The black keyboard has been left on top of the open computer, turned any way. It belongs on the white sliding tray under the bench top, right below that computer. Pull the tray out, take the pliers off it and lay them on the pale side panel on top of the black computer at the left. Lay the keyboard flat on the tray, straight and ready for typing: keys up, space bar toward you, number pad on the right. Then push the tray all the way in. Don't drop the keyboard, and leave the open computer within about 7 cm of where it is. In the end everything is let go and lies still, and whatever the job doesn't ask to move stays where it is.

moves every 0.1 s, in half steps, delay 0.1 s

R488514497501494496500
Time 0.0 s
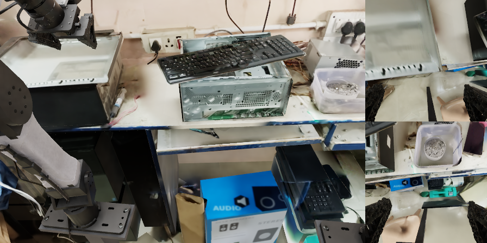C543 R606566369507589545599499486094 L430566393508588547599500484094

R475530493503488490500
R458544488505480483500
R448538485513474477500
R457524490518476474500
R464526494518478472493
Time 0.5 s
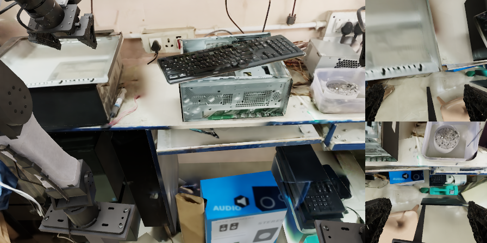C543 R598577366505590542600496498094 L430566393508588547599500484094

R465532498519476470493
R467534499516478473500
R465532498518478472500
R465530500520478472500
R466530501518480474500
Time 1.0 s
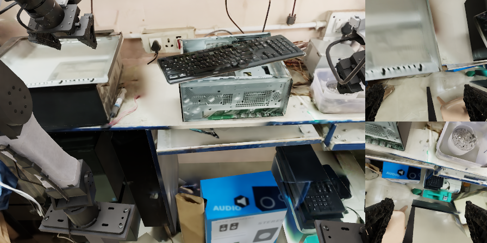C543 R587589363508588547597482517088 L430566393508588547599500484094

R466530501520482474493
R466532503520480474493
R466530501519484476500
R466530501521484479500
R464532502521484479500
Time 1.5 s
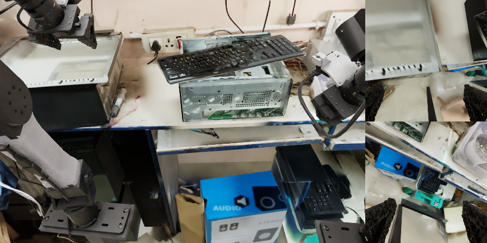C543 R577601359511585552587467536082 L430566393508588547599500484094

R468530503520486481500
R465530505522486481493
R461532506522486481493
R463530506521488483500
R463532512521488483500
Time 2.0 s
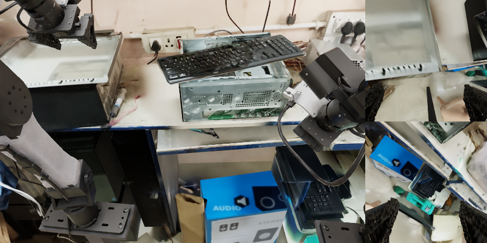C543 R567613356511581558573454550075 L430566393508588547599500484094

R462538518520486481500
R464534517519486483500
R461536522519484483493
R454538529521480483493
R461532528519480483500
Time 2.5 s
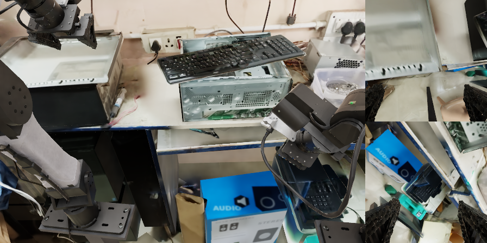C543 R559625356512577563559443558071 L430566393508588547599500484094

R457534534519478483500
R451532542521474483500
R458524538518480486500
R459526542519478485494
R455526550519474485494
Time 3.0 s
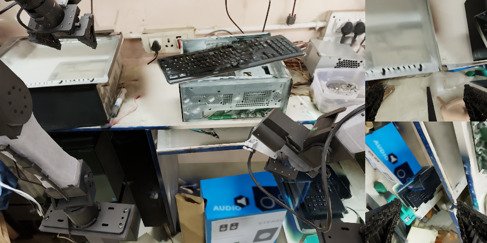C543 R552636359512573567542435564068 L430566393508588547599500484094

R453542557518470480494
R452546561519468478500
R461520551518476488500
R459514557519476491500
R456514560519478491500
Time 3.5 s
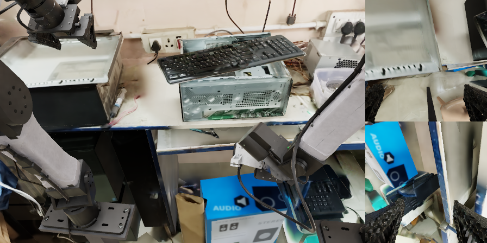C543 R546648365509570571520429567061 L430566393508588547599500484094

R459526557514478487500
R458520555513478491494
R453502555515480498494
R455500548513482499500
R461502541511486499500
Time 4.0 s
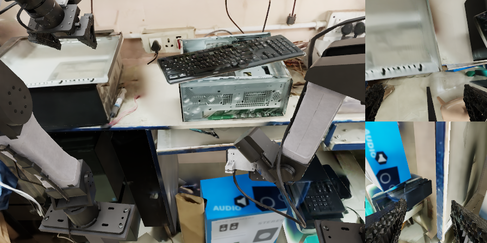C543 R542656372506566575504425566056 L430566393508588547599500484094

R467502534508488500500
R472502532508490500500
R475502528506490500500
R473502528506492500500
R474502526506492500500
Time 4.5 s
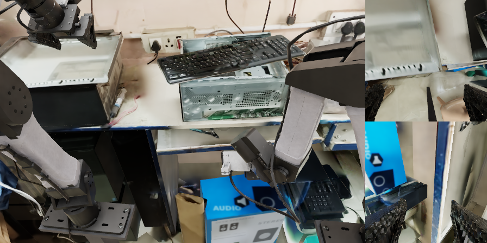C543 R539658375504564577497423564056 L430566393508588547599500484094

R477500523506494502500
R482498520503496503500
R485494517
R485494517
R487494515
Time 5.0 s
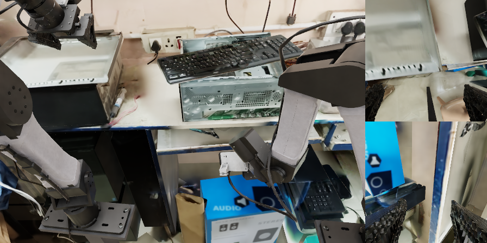C543 R538659377503564577495423564056 L430566393508588547599500484094

R487494515
R488496511
R494498507
hold
hold
